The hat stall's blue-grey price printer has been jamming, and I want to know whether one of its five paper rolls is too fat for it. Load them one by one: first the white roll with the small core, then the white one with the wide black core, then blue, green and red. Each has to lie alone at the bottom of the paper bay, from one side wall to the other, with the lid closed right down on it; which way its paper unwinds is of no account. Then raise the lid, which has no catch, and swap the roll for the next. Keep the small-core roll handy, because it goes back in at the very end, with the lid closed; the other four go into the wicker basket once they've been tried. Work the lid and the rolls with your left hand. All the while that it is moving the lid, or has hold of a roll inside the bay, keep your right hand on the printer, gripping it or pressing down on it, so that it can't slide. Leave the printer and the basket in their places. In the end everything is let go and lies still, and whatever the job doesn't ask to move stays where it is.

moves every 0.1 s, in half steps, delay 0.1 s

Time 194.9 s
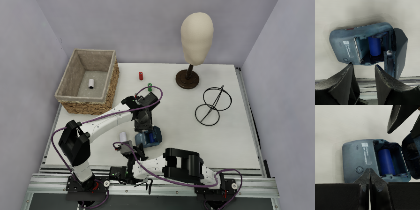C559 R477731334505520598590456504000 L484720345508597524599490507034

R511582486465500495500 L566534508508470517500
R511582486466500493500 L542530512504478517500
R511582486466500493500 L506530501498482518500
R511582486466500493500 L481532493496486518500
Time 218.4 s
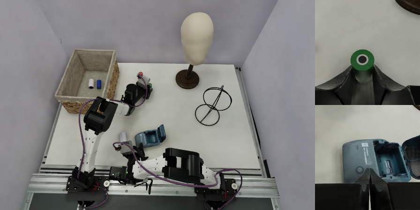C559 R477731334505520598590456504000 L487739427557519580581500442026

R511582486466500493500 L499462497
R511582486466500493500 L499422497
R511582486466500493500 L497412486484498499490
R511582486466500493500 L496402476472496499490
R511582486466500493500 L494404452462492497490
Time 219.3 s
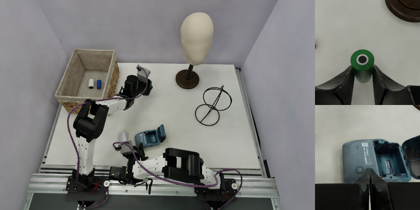C559 R477731334505520598590456504000 L488724417554538575584488446026

R511582486466500493500 L478500380437482503490
R511582486466500493500 L476504375437480503490
R511582486466500493500 L477506370437480506490
R511582486466500493500 L479504370437480506490
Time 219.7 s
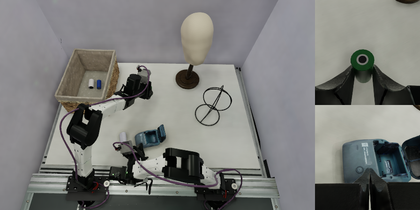C559 R477731334505520598590456504000 L488723404549557566587477456026

R511582486466500493500 L478498371437480506490
R511582486466500493500 L482490374437478506490
R511582486466500493500 L483478379442478506490
R511582486466500493500 L488464382446478504490
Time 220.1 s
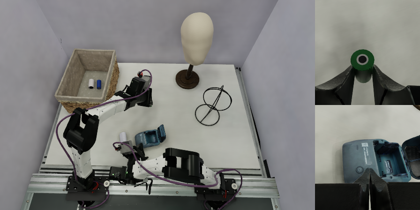C559 R477731334505520598590456504000 L488726387542575551590470469026

R511582486466500493500 L487460379449478503490
R511582486466500493500 L486460378449478503490
R511582486466500493500 L484460377449478506490
R511582486465500495500 L482460376449478506490
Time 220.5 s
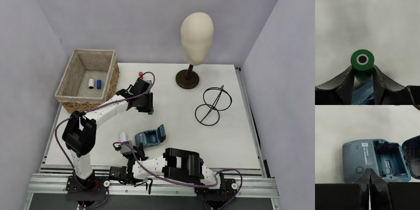C559 R477731334505520598590456504000 L489723373537585537593468483026

R511582486466500493500 L483458375450480505490
R511582486466500493500 L484460370449480503490
R511582486466500493500 L484458370449480503490
R511582486466500493500 L486460371446480504490
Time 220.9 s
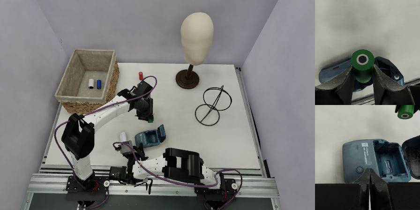C559 R477731334505520598590456504000 L489721361532592524595468494026

R511582486466500493500 L486462371443480505490
R511582486466500493500 L487476388443478505490
R511582486466500493500 L488488406443478505490
R511582486466500493500 L493506432456482506490
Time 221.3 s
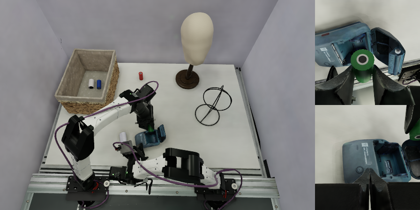C559 R477731334505520598590456504000 L489719346529596504595470509026

R511582486466500493500 L497520451466488505490
R511582486466500493500 L499532464475492506490
R511582486466500493500 L498532468481494505490
R511582486466500493500 L496528472483494504490
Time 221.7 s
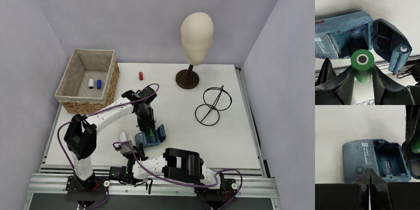C559 R477731334505520598590456504000 L491722344529596498595472514026

R511582486466500493500 L492528471483496504490
R511582486466500493500 L490530470483496504490
R511582486465500495500 L490532470482496506490
R511582486466500493500 L488532469484496507490
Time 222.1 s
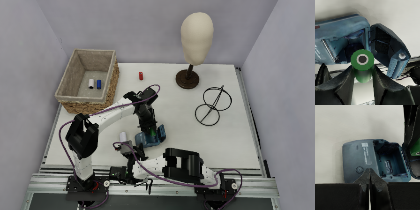C559 R477731334505520598590456504000 L492724345530595498595471514026

R511582486466500493500 L490528470484496507490
R513582487466500493500 L487524468484496507490
R511582486466500493500 L484518469484496507490
R511582486466500493500 L481516470484496507490
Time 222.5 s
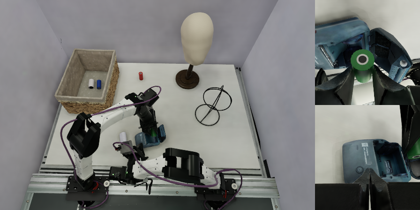C559 R477731334505520598590456504000 L493726345530595498594470514026

R511582486466500493500 L481514470484496507490
R511582486466500493500 L481514467484496507490
R511582486466500493500 L481514467483496508490
R511582486466500493500 L483512471484496507490
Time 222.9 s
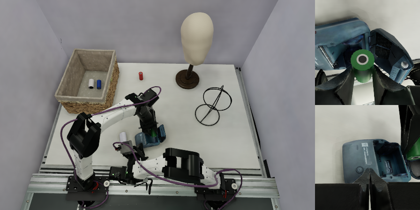C559 R477731334505520598590456504000 L493727344530595497595471515026

R511582486466500493500 L488504478488498504490
R511582486466500493500 L491502485492498502490
R511582486466500493500 L492500490
R511582486466500493500 L496500495
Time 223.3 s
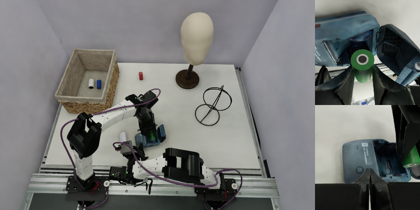C559 R477731334505520598590456504000 L491728341528596492595474518026

R511582486466500493500
R511582486466500493500 L501496503
R511582486466500493500 L501496503
R511582486466500493500 L501496503
R511582486466500493500 L501496503
R511582486466500493500 L501496503
R511582486466500493500 L501496503
R511582486466500493500
R511582486465500495500
R511582486466500493500 L501496503
R511582486466500493500
R511582486466500493500
R511582486466500493500
R511582486466500493500
R511582486466500493500 L500512500498500503490
R511582486466500493500 L498526499496500507490
R511582486466500493500 L497538498492500509490
R511582486466500493500 L497546498491500511490
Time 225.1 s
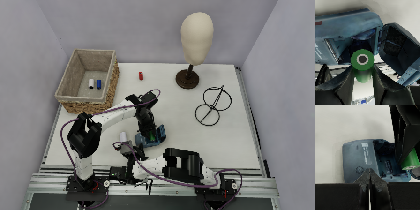C559 R477731334505520598590456504000 L491729340527596491595475518026

R511582486466500493500 L495550497491500511490
R511582486466500493500 L497544501493500507490
R511582486466500493500 L500536504497500505490
R511582486466500493500 L501538506
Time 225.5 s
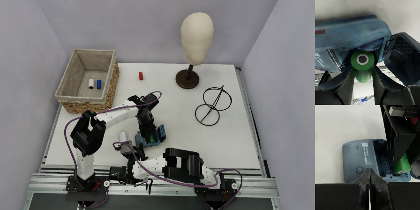C559 R477731334505520598590456504000 L490733340524596488596478519026

R511582486466500493500 L504540505
R511582486465500495500 L503542507
R511582486466500493500 L500540504
R511582486466500493500 L499534502
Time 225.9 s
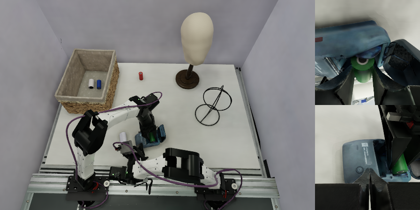C559 R477731334505520598590456504000 L491735341524596488596478519026

R513582487466500493500 L497530501
R511582486466500493500 L497526498497500505490
R511582486466500493500 L496526500497500505490
R511582486466500493500 L497526498497500505490
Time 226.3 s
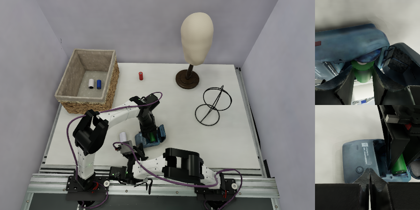C559 R477731334505520598590456504000 L492736341525596488596478519026

R511582486466500493500 L496524500497500505490
R511582486466500493500 L496516500
R511582486466500493500 L497506501
R511582486466500493500
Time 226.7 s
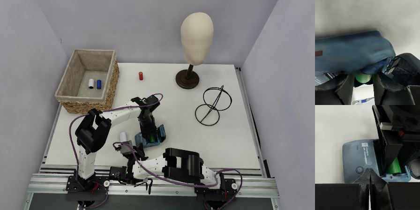C559 R477731334505520598590456504000 L491739341523596486596480519026

R511582486466500493500
R511582486466500493500
R511582486466500493500 L500498500500500500507
R511582486466500493500
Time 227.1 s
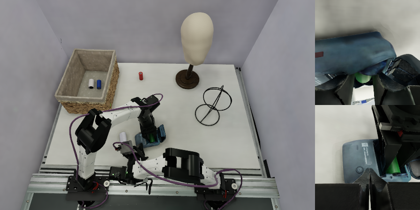C559 R477731334505520598590456504000 L491739341522597486596481519026

R511582486466500493500 L500498500500500500514
R511582486466500493500 L500498500500500500508
R511582486466500493500 L500492500500500500506
R511582486466500493500 L498486499
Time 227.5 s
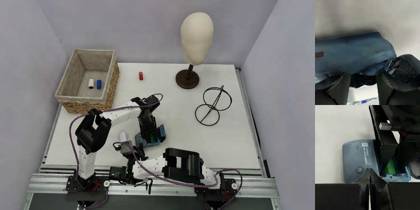C559 R477731334505520598590456504000 L491739341522597486596481519035

R511582486466500493500 L496456500
R511582486466500493500 L492424502503500499500
R511582486465500495500 L494394510517502499507
R511582486466500493500 L499370521532506498507
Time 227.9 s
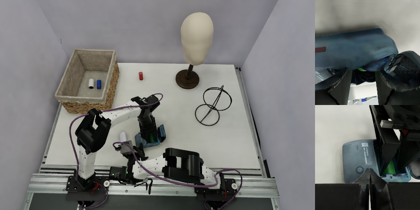C559 R477731334505520598590456504000 L490737340521597485596482520035

R511582486466500493500 L502362527546510498513
R511582486466500493500 L503364533554512500508
R511582486466500493500 L513388529552514504513
R511582486466500493500 L519410530547514508508
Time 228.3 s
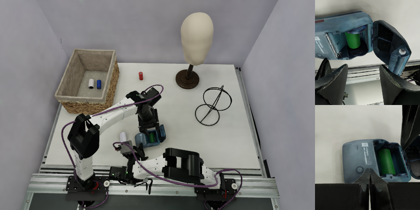C559 R477731334505520598590456504000 L492718344522598505597478511050

R511582486466500493500 L539436531540514508511
R511582486466500493500 L554456531532516508506
R511582486466500493500 L555492529526516511507
R511582486466500493500 L547526527517516515500
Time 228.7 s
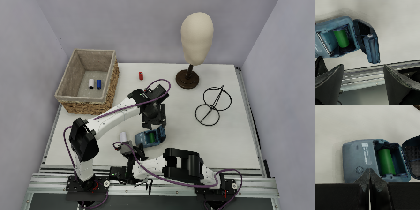C559 R477731334505520598590456504000 L501710347522595520598478500061

R511582486466500493500 L525556520512516519500
R511582486466500493500 L513564520510516518500
R511582486466500493500 L502558520510518514500
R511582486466500493500 L497554520511522509500
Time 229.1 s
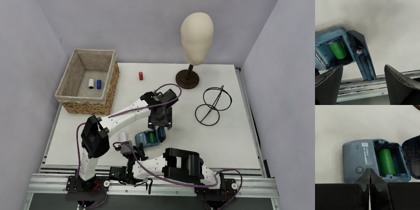C559 R477731334505520598590456504000 L503720348514597520599488492063

R511582486466500493500 L475530510512526507500
R511582486466500493500 L458506507511530505500
R511582486466500493500 L441480504513538501500
R511582486466500493500 L432450503518544494500
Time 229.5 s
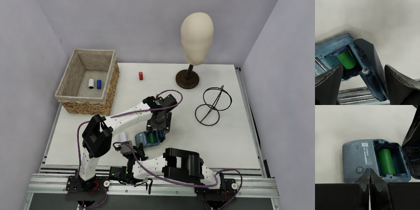C559 R477731334505520598590456504000 L499727347511598519598493482063

R511582486466500493500 L419450502517550496500
R511582486466500493500 L411466499511554502500
R511582486466500493500 L432494500507556507500
R511582486466500493500 L451514500506560509500
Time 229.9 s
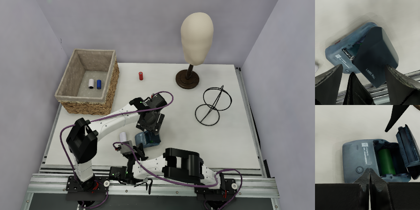C559 R477731334505520598590456504000 L485723346513597520591496459063

R511582486466500493500 L471520501506562506500
R511582486466500493500 L485520502506562501500
R511582486466500493500 L507502504507562497508
R511582486466500493500 L521490504506562494508
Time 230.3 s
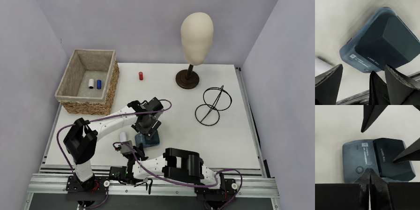C559 R477731334505520598590456504000 L480729344511598515577502436065

R511582486466500493500 L536476499503562495516
R511582486465500495500 L546470493501562494511
R511582486465500495500 L556466490500564496517
R511582486466500493500 L553470486497564498511
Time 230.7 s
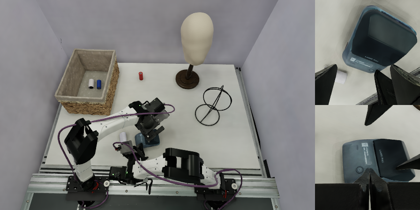C559 R477731334505520598590456504000 L484727343516598513556502417083

R511582486466500493500 L537482485496562500510
R511582486466500493500 L525492487494560501500
R511582486466500493500 L511506490496550500500
R511582486466500493500 L509512496498542499500
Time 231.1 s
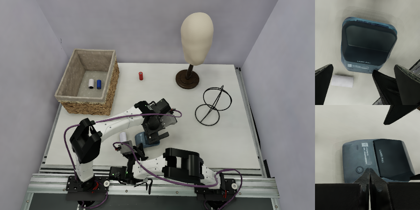C559 R477731334505520598590456504000 L487726342517598507533501406093

R511582486466500493500 L510512499498530496500
R511582486466500493500 L510516499498520496493
R511582486466500493500 L508522498498512496493
R511582486466500493500 L508528498497508498494
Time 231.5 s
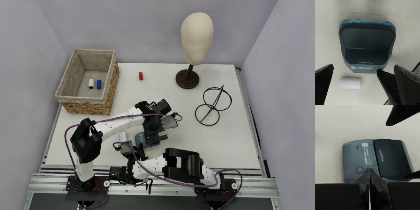C559 R477731334505520598590456504000 L487727342517598506523502403087

R511582486466500493500 L508528498498506496500
R511582486466500493500 L509526501498504496500
R511582486466500493500 L510520499498504496500
R511582486466500493500 L512512500499504494500
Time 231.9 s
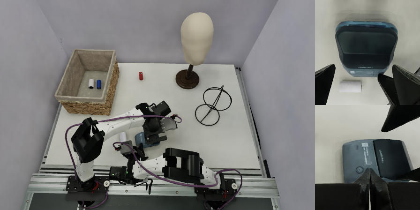C559 R477731334505520598590456504000 L487730342516599505522502402086

R511582486466500493500 L512510500499504494500
R511582486466500493500 L510508499498504496500
R511582486466500493500 L508506498498504496500
R511582486466500493500 L508504498498504496500
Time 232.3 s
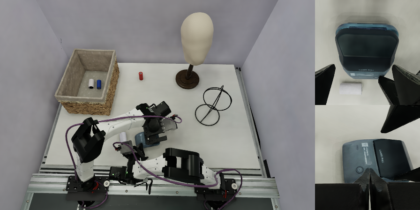C559 R477731334505520598590456504000 L487731342517598505521502402086

R511582486466500493500 L508504498
R511582486466500493500 L506504499
R511582486466500493500 L504504498
R511582486465500495500
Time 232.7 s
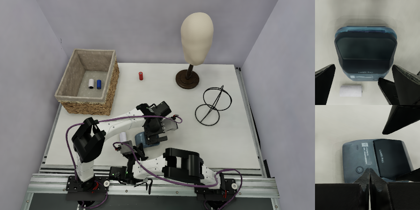C559 R477731334505520598590456504000 L488731342519598505520501402086

R511582486465500495500
R511582486466500493500
R513582487466500493500
R511582486466500493500 L498500499500500500481
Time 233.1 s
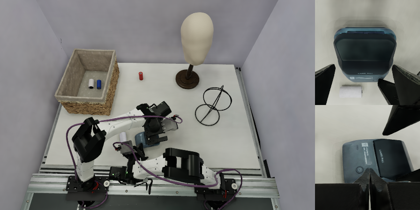C559 R477731334505520598590456504000 L489731342519598504520500402086

R511582486466500493500 L498498499500500500482
R511582486466500493500 L498498499500500500479
R511582486466500493500 L500496500500500500491
R511582486466500493500 L499496502500498500494
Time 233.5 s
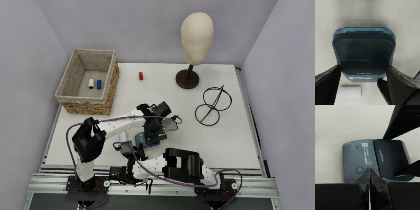C559 R477731334505520598590456504000 L488732341519598504519500402066

R511582486466500493500 L499496502500500500495
R511582486466500493500
R511582486466500493500
R511582486466500493500 L505484503500498496506
R511582486466500493500 L508472503503498492500
R511582486466500493500 L514460504503498488500
R511582486466500493500 L520450505502498485500
R511582486466500493500 L531442507504498482500
R511582486466500493500 L540434511505498477500
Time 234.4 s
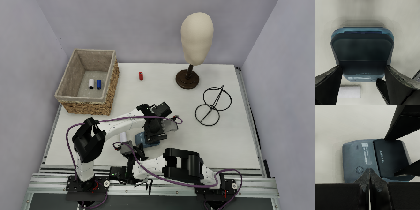C559 R477731334505520598590456504000 L489732341519598503519500402063

R511582486466500493500 L548434513507498474500
R511582486466500493500 L554436515507500474500
R511582486466500493500 L556440516508498472500
R511582486465500495500 L553442516507498474500
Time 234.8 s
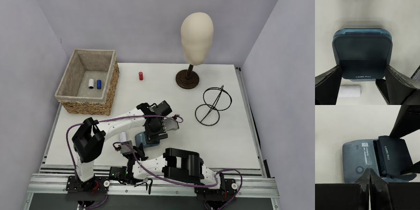C559 R477731334505520598590456504000 L490729341521598503519499402063

R511582486465500495500 L554448519510498473500
R511582486466500493500 L557450519510498473500
R511582486466500493500 L561452519511498471500
R513582487466500493500 L566452522509498470500
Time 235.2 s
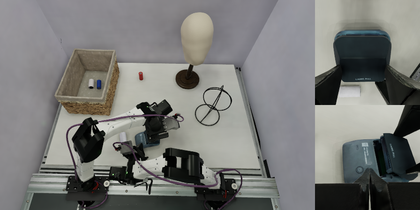C559 R477731334505520598590456504000 L491728341522597503520498402063

R513582487466500493500 L567452520510498469500
R513582487466500493500 L566452522509500470500
R513582487466500493500 L563456520510500473500
R511582486466500493500 L560458521510500473500
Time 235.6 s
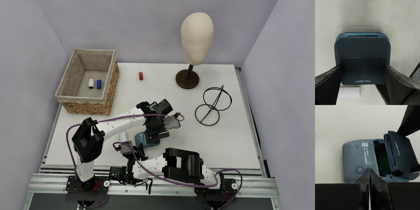C559 R477731334505520598590456504000 L492727342524597503520498402063

R511582486466500493500 L557460519511500474500
R513582487466500493500 L554462519510500476500
R513582487466500493500 L552462518510500476500
R513582487466500493500 L552464518509500477500
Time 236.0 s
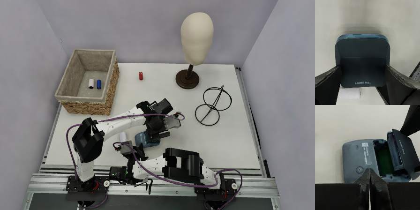C559 R477731334505520598590456504000 L494726342526596503520498402063

R511582486466500493500 L540470515509500482500
R513582487466500493500 L520480513506500490500
R513582487466500493500 L502490508
R511582486466500493500 L493494507
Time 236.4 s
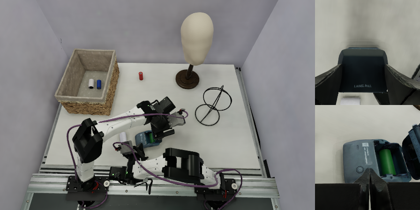C559 R477731334505520598590456504000 L501723343535593506520498402063

R513582487466500493500 L491494506
R513582487466500493500 L491494506
R513582487466500493500 L492496505
R513582487466500493500 L493494503
R513582487466500493500 L493496503
R513582487466500493500 L493496503
R513582487466500493500 L493496503
R513582487466500493500 L493496503
R513582487466500493500 L493496503
R513582487466500493500 L494496501
R513582487466500493500 L494496501
R513582487466500493500 L494496501
R513582487466500493500 L494496501
R513582487466500493500 L494496501
R513582487466500493500 L496496502502500501514
R513582487466500493500 L496496502502500501513
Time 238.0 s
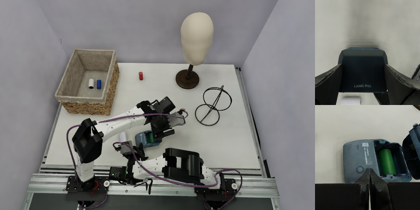C559 R477731334505520598590456504000 L501722344535593506519500402065

R513582487466500493500 L497500501500498500524
R513582487466500493500 L495516492493496503515
R513582487466500493500 L479494485483486508510
R513582487466500493500 L465458481478474512500
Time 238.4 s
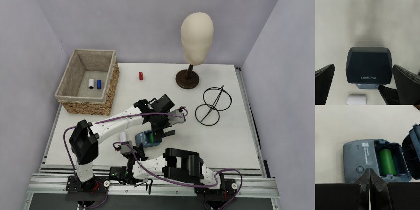C559 R477731334505520598590456504000 L501718346538592511518505402089

R513582487466500493500 L456452480474460515493
R513582487466500493500 L452464479474450515493
R513582487466500493500 L441504473471444520487
R513582487466500493500 L436522470470440522491
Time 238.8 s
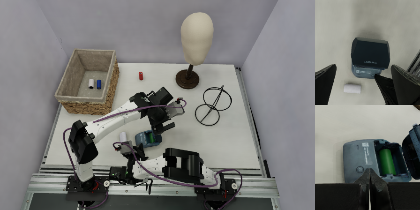C559 R477731334505520598590456504000 L498709347536592513533500406082

R513582487466500493500 L442520476474438519486
R513582487466500493500 L445518478476436516491
R513582487466500493500 L448518477477436514487
R513582487466500493500 L448520477480436513492
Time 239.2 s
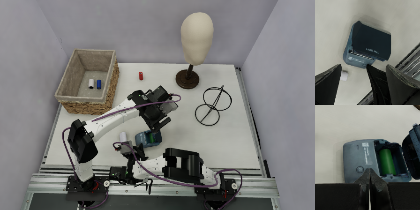C559 R477731334505520598590456504000 L492709346528595513556495417066

R513582487466500493500 L449526476480436513488
R513582487466500493500 L451530477480434513492
R513582487466500493500 L453534481481434512489
R513582487466500493500 L457534483483434513493
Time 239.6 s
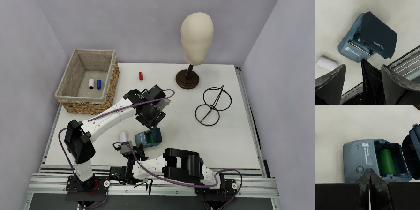C559 R477731334505520598590456504000 L487710346521596515579492439051

R513582487466500493500 L458536484484434511490
R513582487466500493500 L462536486486434510493
R513582487466500493500 L465540485488434509491
R513582487466500493500 L468542487490432508495
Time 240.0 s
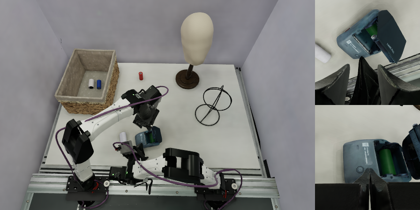C559 R477731334505520598590456504000 L482713346514598516593492464040

R513582487466500493500 L477552488492432505493
R513582487466500493500 L482560487494432506500
R513582487466500493500 L498562487500436504495
R513582487466500493500 L514558490504438505500
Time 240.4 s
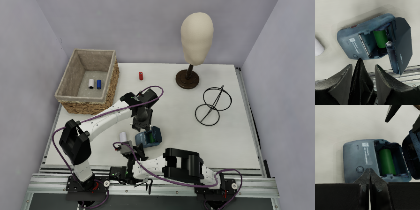C559 R477731334505520598590456504000 L480719345508598518599493492033

R513582487466500493500 L542544493513446506500
R513582487466500493500 L564536492516452508500
R513582487466500493500 L574530494514464511500
R513582487466500493500 L573530503508472514500
